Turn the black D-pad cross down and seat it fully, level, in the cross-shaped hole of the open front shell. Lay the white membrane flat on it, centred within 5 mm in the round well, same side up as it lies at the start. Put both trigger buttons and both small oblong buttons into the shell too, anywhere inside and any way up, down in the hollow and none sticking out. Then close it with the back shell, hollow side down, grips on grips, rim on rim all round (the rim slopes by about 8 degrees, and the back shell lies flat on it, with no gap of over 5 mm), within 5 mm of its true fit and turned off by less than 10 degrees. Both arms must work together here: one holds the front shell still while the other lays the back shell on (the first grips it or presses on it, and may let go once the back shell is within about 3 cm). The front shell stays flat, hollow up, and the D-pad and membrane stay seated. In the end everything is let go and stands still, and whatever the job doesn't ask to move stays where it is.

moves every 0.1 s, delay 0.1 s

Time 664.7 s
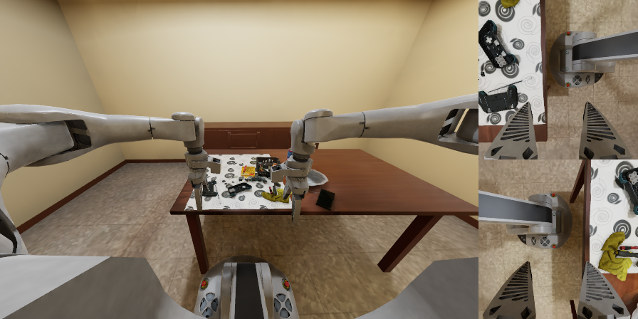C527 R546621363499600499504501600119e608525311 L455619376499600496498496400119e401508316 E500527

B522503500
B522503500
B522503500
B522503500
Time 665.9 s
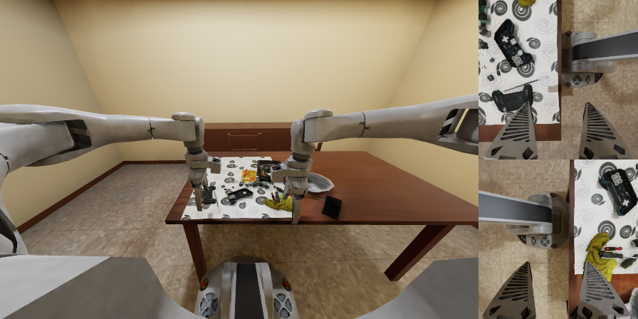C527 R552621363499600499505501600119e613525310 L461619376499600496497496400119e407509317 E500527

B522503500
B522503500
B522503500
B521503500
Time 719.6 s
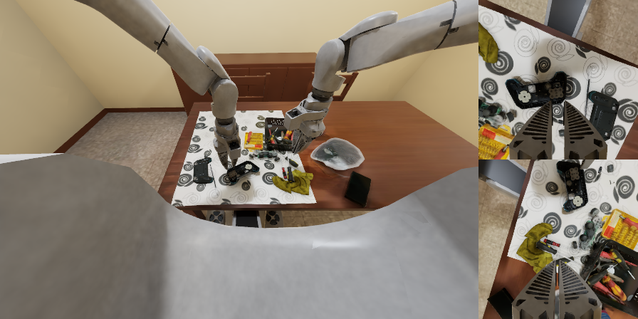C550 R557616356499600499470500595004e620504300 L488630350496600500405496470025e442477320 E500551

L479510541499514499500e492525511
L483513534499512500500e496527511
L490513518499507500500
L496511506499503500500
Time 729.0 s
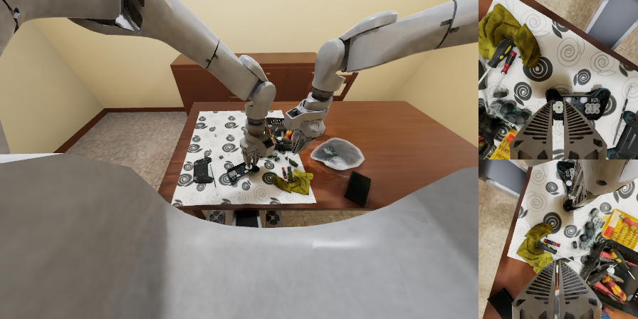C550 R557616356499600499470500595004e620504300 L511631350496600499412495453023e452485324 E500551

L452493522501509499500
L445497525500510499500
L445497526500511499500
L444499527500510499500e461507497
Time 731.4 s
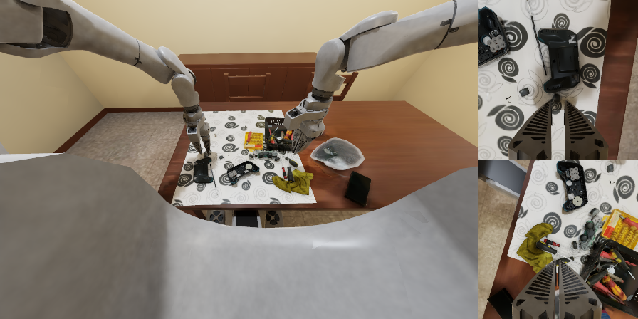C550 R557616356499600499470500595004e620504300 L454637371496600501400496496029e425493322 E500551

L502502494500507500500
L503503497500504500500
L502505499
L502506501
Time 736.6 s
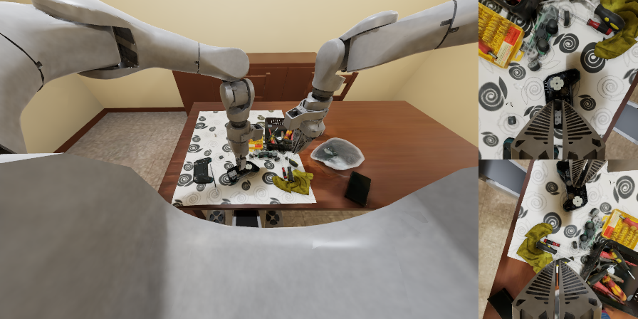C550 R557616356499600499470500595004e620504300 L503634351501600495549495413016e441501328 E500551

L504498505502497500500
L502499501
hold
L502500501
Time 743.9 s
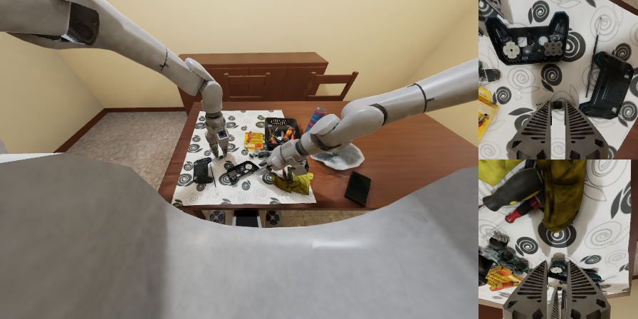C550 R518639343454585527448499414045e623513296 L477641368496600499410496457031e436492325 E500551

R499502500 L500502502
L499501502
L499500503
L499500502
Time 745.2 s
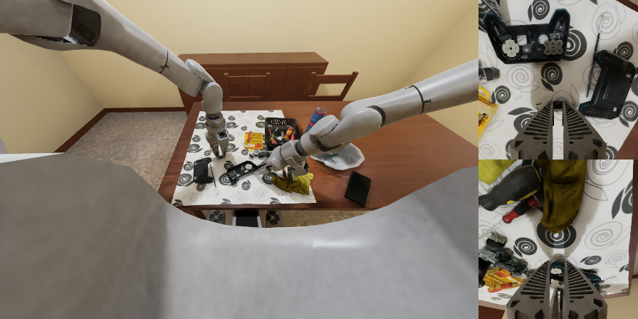C550 R517639343454585526449498414030e623513296 L476641368496600499410496456020e436492325 E500551

L501500500500500500494
R500501499500500500507 L500500500500500500504
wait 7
L500494500
L500489500
L504482497499493500500
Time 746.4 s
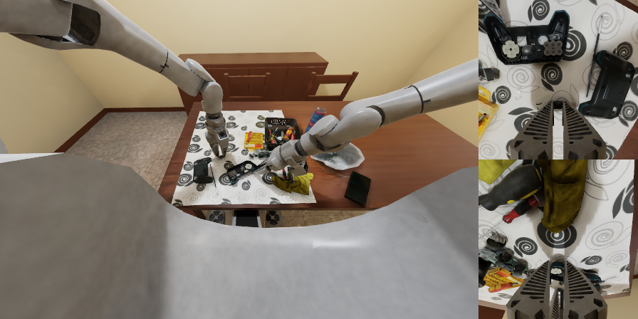C550 R517639343454585526449498414030e623513296 L476640369495600500410496457020e436490325 E500551

L508478493499486499500
L513483489500473499500
L516490485501463500500
L516494482500459501500
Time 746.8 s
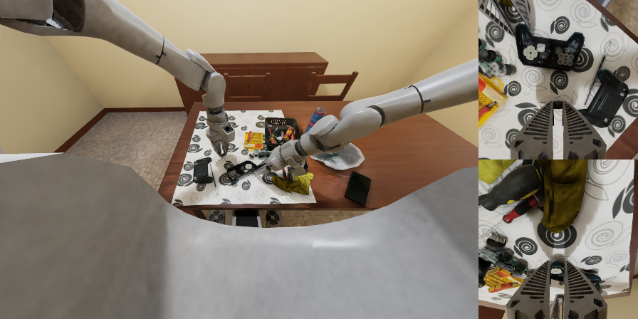C550 R517639343454585526449498414030e623513296 L482633365498600497431496428020e435487323 E500551

L516496481500458501500e498505502
L517498479500458501500e497514505
L514502474498457501500
L514504472498458502500
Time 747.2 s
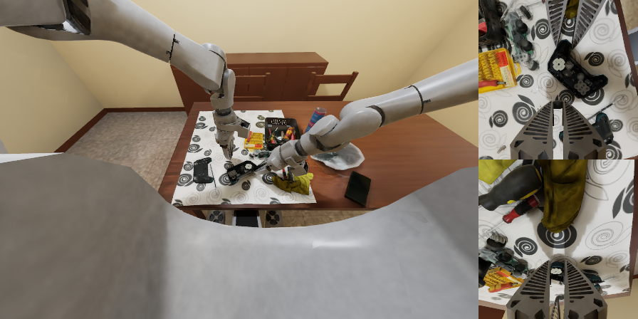C550 R517639343454585526449498414030e623513296 L494630359501600498492498400020e434492325 E500551

L514507470498458502500
L511511469497461502500
L514512468497460502500
L512509475497467501500e520494503
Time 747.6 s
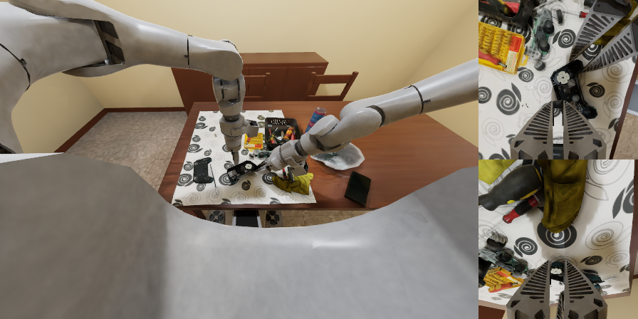C550 R517639343454585526449498414030e623513296 L497633351502600496531495405020e435500327 E500551

L512505484499473501500e522485501
L509499498501482501500e516485500
L506496507502492501500
L504497503
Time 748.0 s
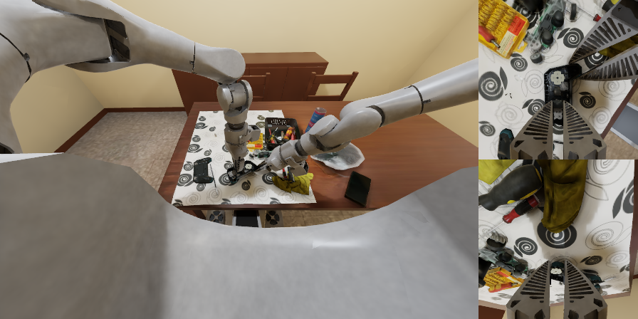C550 R517639343454585526449498414030e623513296 L499634349501600496549496413020e439498327 E500551

L503499501
L502499500
L502500500
L502500500
L502500499
hold
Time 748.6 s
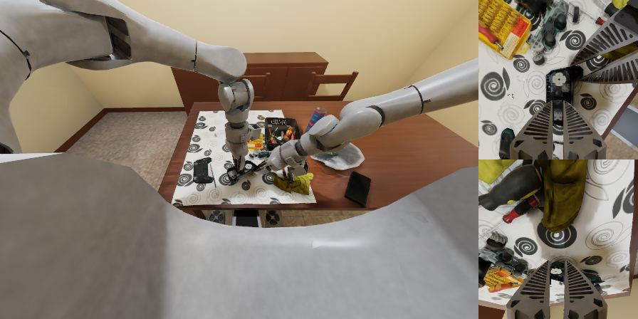C550 R517639343454585526449498414030e623513296 L499634349501600496549496413020e440498327 E500551

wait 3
L500502501
L500505501
L499507501
L499507501501501500500
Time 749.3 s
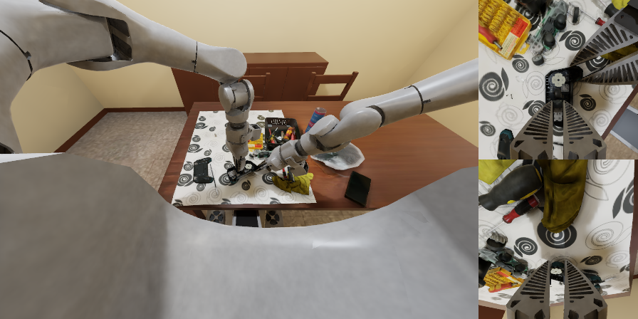C550 R517639343454585526449498414030e623513296 L500635349501600496549496413020e440498327 E500551

L499507501e505495500
L499508500e507494500
L502503504
L502503503
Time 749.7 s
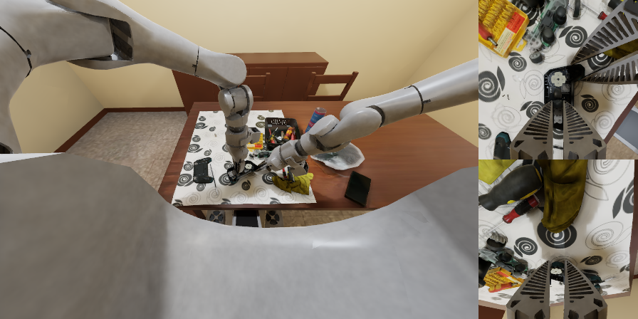C550 R517639343454585526449498414030e623513296 L499638349501600496549496413020e441498327 E500551

L500505502
L500504501
L500502500e502497500
hold
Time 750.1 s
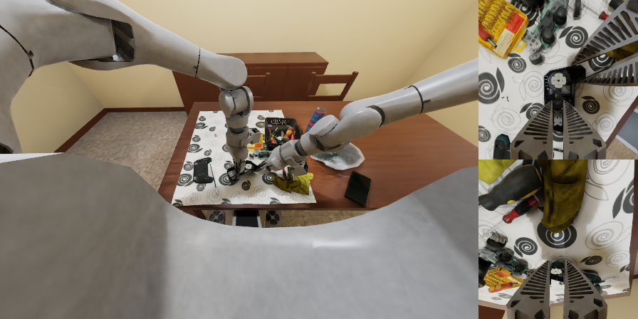C550 R517639343454585526449498414030e623513296 L499639349501600496549496413020e442498328 E500551

L501499502
hold
hold
hold
L499500500500500500514
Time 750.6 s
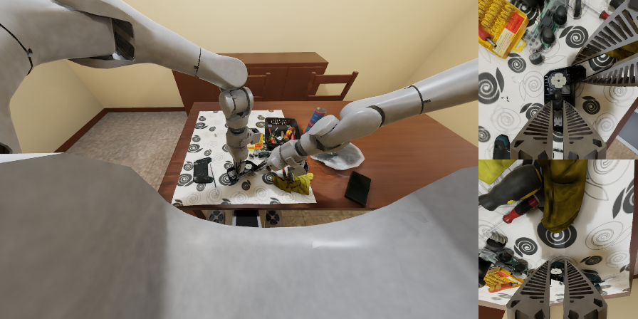C550 R517639343454585526449498414030e623513296 L500639349501600496549496413020e443497327 E500551

L499500501500500500507
hold
hold
hold
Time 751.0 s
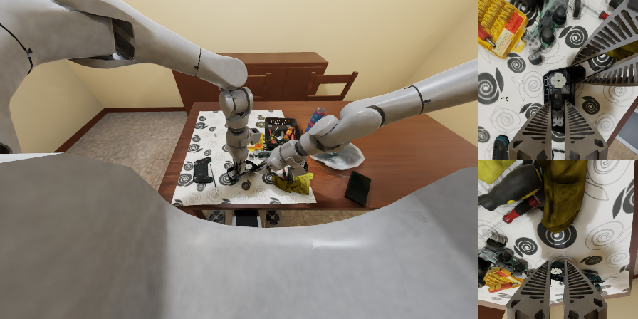C550 R517639343454585526449499414030e623513296 L500639349501600496549496413027e443497327 E500551

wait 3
L500496500
L501492500
L509487504
L518484507
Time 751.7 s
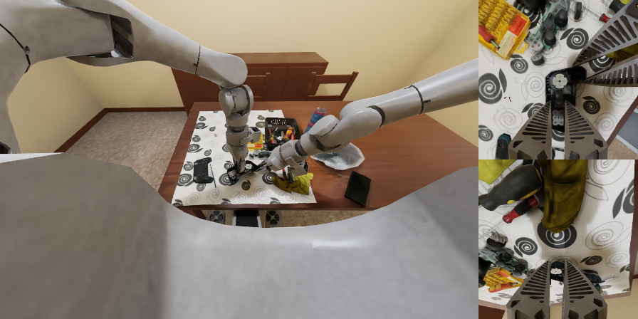C550 R517639343454585526449499414030e623513296 L501636351501600497549497413027e446496327 E500551

L528491511
L533500513
L524506507e533501499
L513508502e523499498
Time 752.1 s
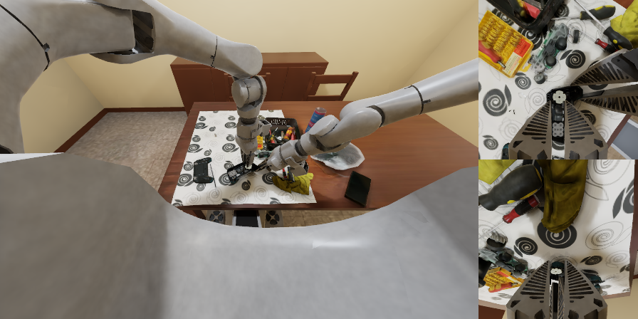C550 R517639343454585526449499414030e623513296 L511636355501600496549496413027e454496327 E500551

L507503503
L504500502
hold
hold
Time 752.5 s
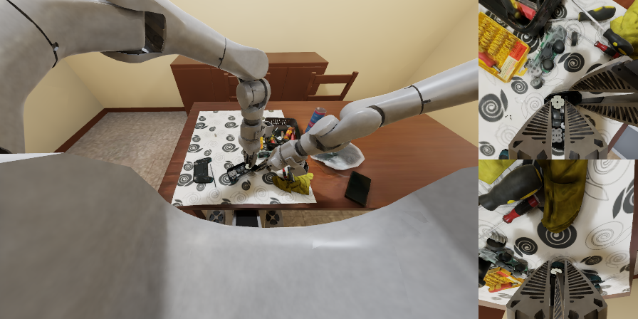C550 R517639343454585526449499414030e623513296 L512636355501600496549496413027e457496327 E500551

L501501500500500499482
L501501500500500500482
L500500500500500500494
L500500499500500500505
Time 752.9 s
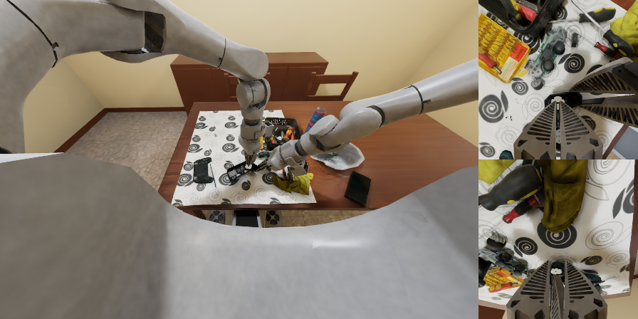C550 R517639343454585526449499414030e623513296 L512636356501600496549496413006e457496327 E500551

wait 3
L501501500
L501502500
L501504500
L500507500
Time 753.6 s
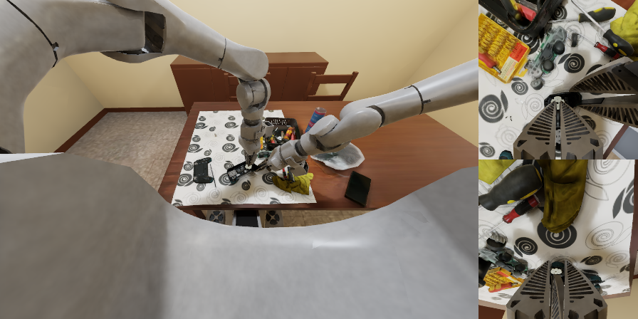C550 R517639343454585526449499414030e623513296 L512636356502600496549496413006e458496327 E500551

L500506500e507498499
L500505500e508497498
L503501502
L502501500
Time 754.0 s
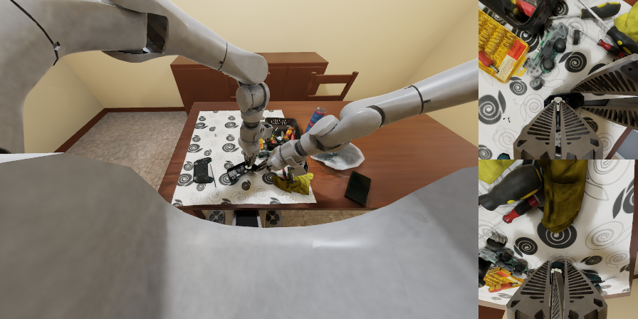C550 R517639343454585526449499414030e623513296 L512638356501600496549496413006e459496327 E500551

L501502499
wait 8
L500501500
hold
hold
hold
hold
hold
L499501501
L499501502
L499501502
L498500502
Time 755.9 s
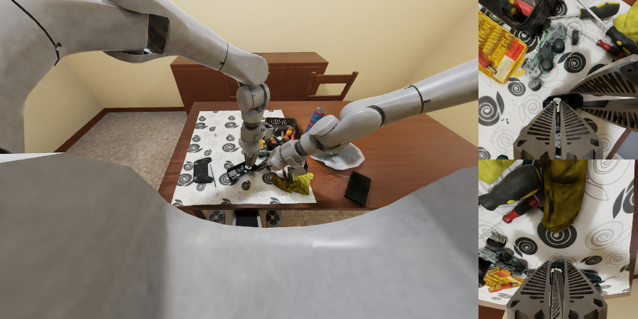C550 R517639343454585526449499414030e623513296 L512639355502600496549496413006e459496327 E500551

L498500503
L498500503
L497500504e504496498
L497500504e505495498
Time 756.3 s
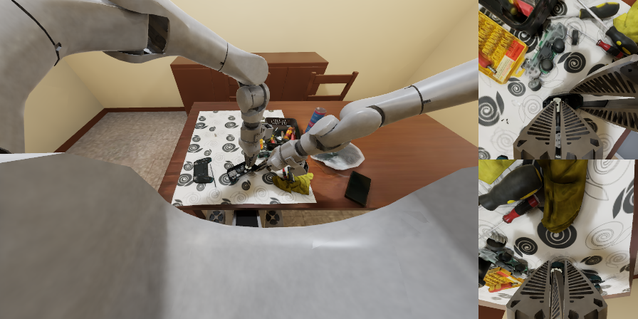C550 R517639343454585526449499414030e623513296 L512639355502600495549495413006e460496326 E500551

L497500505
L497500505
L497500505
L497500505
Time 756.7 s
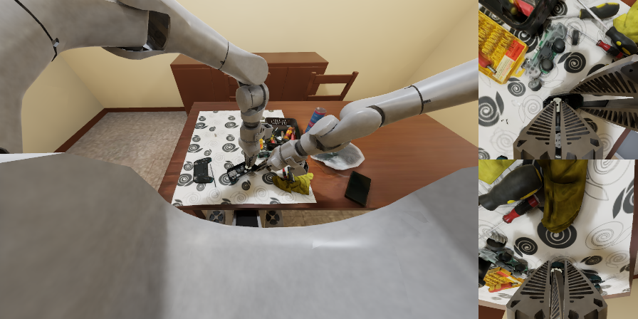C550 R517639343454585526449499414030e623513296 L512639355502600495549495413007e461495326 E500551

L497500505
L497500505
L497500505
L497500505
L497500505
L497500505
L496500505
L496500505
L496500505
L496500506
L496500506
L496500506
L496500506
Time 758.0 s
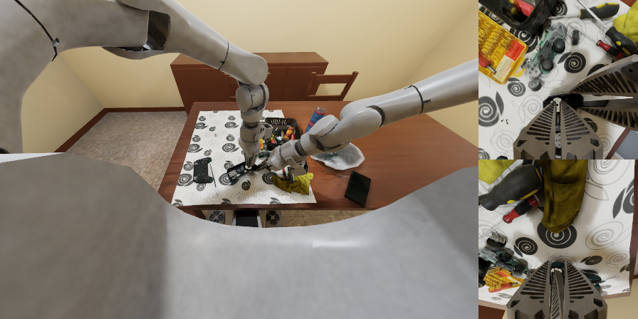C550 R517639343454585526449499414030e623513296 L512639356502600495549494413008e461495326 E500551

L496500506
L496500506
L496500506
L496500506
L496500506
L496500506
L496500506
L496500506
L495500506
L495499506
L495499506
L496499506
L496499506
L495500506
L495500506
L496499506
L496499506
L495499506
L495500506
L496500506
L496499506
L495499506
L495499506
L495499506
L495499506
L495499506
L495499505
L495498505
L496498505e504495498
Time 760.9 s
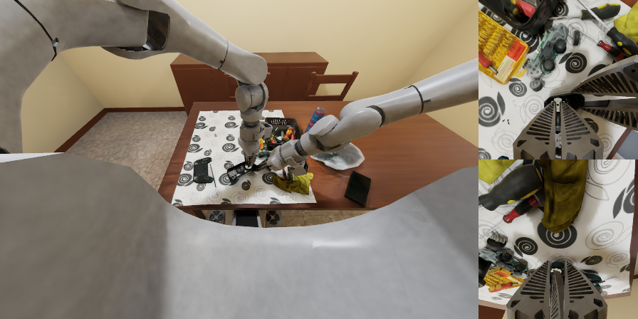C550 R517639343454585526449499414030e623513296 L512639357502600495549495413008e461495326 E500551

L496499504e504495498
L502498502
L502499499
hold
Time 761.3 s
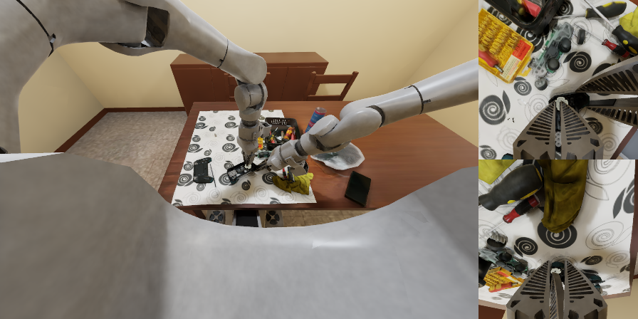C550 R517639343454585526449499414030e623513296 L511638358501600497549496413008e461494326 E500551

hold
hold
hold
hold
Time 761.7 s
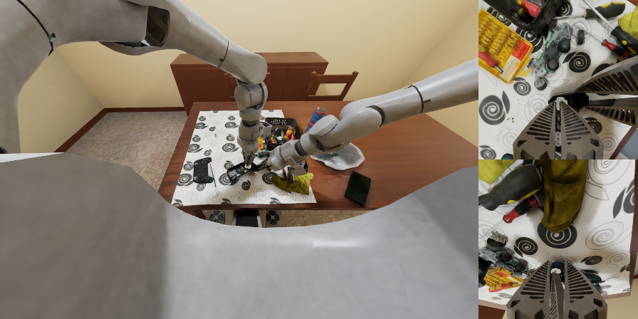C550 R517639343454585526449499414030e623513296 L511638358501600496549496413008e461493325 E500551

L500494500
L500489500
L494481500500505500500
L489476499499510500500
L474482499500523501500
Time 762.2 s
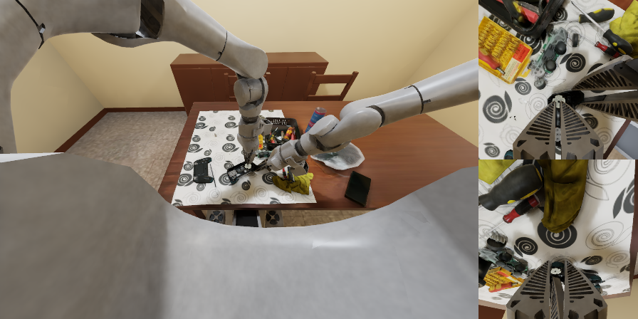C550 R517639343454585526449499414030e623513296 L509631357502600496538496408008e456488325 E500551

L463491498501534501500
L458497493500539500500
L473497495499526500500
L473496494499528499500
